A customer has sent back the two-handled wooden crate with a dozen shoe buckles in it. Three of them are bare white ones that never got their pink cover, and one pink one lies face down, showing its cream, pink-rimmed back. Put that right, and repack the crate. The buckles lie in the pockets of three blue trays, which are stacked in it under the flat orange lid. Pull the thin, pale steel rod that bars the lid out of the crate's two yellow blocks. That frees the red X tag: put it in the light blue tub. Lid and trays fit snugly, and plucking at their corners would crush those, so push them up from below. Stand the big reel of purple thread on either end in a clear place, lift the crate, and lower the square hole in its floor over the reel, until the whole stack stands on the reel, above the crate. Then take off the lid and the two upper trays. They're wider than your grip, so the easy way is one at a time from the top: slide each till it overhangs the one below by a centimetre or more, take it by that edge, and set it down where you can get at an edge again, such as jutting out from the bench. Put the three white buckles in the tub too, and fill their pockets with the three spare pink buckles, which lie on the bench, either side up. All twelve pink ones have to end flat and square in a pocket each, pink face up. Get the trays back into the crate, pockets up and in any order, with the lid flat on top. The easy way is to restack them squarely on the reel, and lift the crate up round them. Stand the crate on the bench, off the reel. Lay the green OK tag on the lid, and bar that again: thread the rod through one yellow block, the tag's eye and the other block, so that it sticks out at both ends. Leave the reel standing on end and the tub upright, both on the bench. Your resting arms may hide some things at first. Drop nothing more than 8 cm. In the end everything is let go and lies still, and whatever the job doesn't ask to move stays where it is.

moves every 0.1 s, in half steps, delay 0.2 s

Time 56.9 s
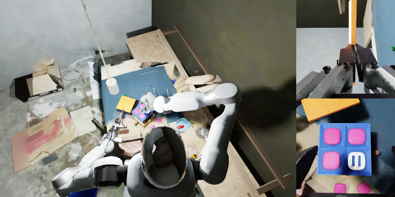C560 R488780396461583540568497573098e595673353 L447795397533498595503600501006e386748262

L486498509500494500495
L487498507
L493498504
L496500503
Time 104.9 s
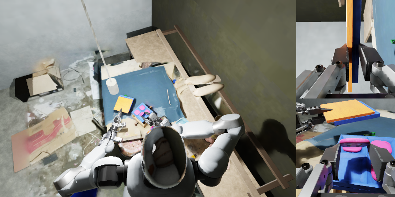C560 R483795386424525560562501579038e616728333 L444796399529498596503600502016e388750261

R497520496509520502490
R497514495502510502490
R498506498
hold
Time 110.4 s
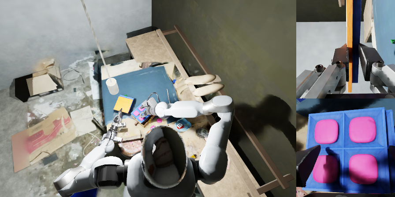C560 R485798396454581536572510569097e600702352 L444796399529498596503600502016e388750261

R511430496511498484500e487436507
R495472497505498497500e491466504
hold
R504504497
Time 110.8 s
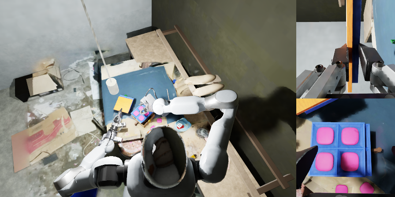C560 R488785396463583542572497569098e600692353 L444796399529498596503600502016e388750261

hold
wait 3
L525500481500514500490
L549502461500528500490
L540504467498522500490
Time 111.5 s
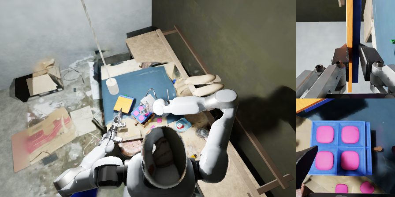C560 R489785395463583542572497569098e599691353 L446796398532497595504600502016e387750261

L541506469498522500490
L553504461500530500490
L538506468500522502490
L535508471498520502490
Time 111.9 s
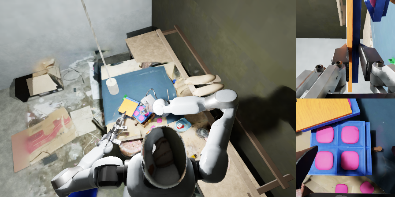C560 R489785395463583542572497569099e599691353 L457796390550497587505600501016e385747262

L549506461500528502490
L539504470500522500490
L533510471498520500490
L545512462498526502490
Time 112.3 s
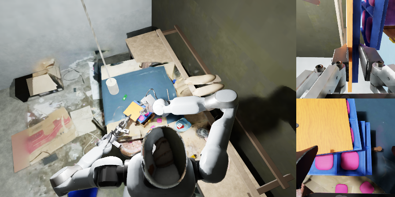C560 R489785395463583542572497569099e599691353 L466796383564497577504600501016e384746264

L531520473500518502490
L507526493
L498522498
L500512498
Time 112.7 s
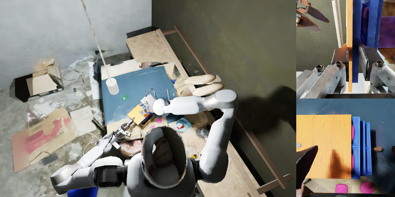C560 R489785395463583542572497569099e599691353 L471799379571497570504600501016e384746266

L500504498498500500526
L500502498498500500526
L500502498498500500522
L500506498500500500507
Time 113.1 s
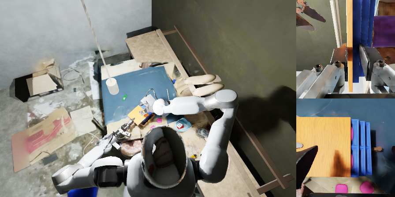C560 R489785395463583542572497569099e599691353 L471799379571497571504600500034e385747266

L500506498
L498508498
L498506498
L500506498
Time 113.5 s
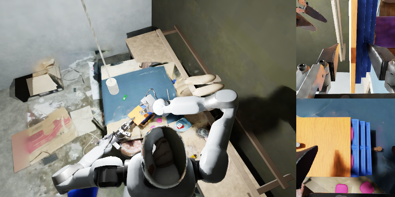C560 R489785395463583542572497569099e599691353 L471799379571496571504600501041e385747266

L498512498
L498518498
L503516504
L510510508
L515506513
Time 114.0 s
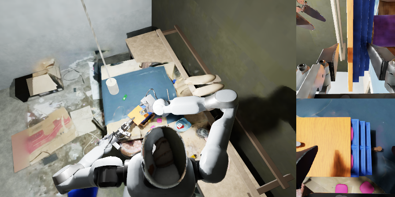C560 R489785395463583542572497569099e599691353 L471801380570496571504600501041e385748266

L517506513
L509508504
L504508499
L499508496496502503460
